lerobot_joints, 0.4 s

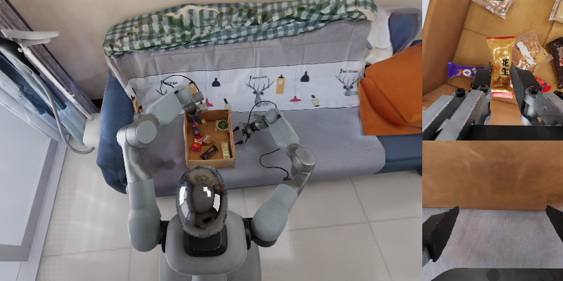R joints 15 51 -60 47 41 9 -74, 584 -173 47, -5 70 -71, 100 7 0, 92. L joints -58 -83 117 -59 -92 32 49, 634 33 168, 8 -24 -97, -94 -33 1, 21. Camera -84 -27 1313, 46 0 -89, -3 -100 -1
{"right_j1.pos": 14.5, "right_j2.pos": 51.4, "right_j3.pos": -59.9, "right_j4.pos": 46.9, "right_j5.pos": 41.3, "right_j6.pos": 9.4, "right_j7.pos": -74.1, "right_grip.pos": 100, "left_j1.pos": -57.7, "left_j2.pos": -82.8, "left_j3.pos": 116.7, "left_j4.pos": -58.7, "left_j5.pos": -92.1, "left_j6.pos": 32.1, "left_j7.pos": 48.9, "left_grip.pos": 23}

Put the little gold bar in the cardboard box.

{"right_j1.pos": 14.5, "right_j2.pos": 51.4, "right_j3.pos": -59.9, "right_j4.pos": 46.9, "right_j5.pos": 41.3, "right_j6.pos": 9.4, "right_j7.pos": -74.1, "right_grip.pos": 100, "left_j1.pos": -43.3, "left_j2.pos": -87.7, "left_j3.pos": 114.6, "left_j4.pos": -45.1, "left_j5.pos": -89.2, "left_j6.pos": 30.5, "left_j7.pos": 47.2, "left_grip.pos": 0}
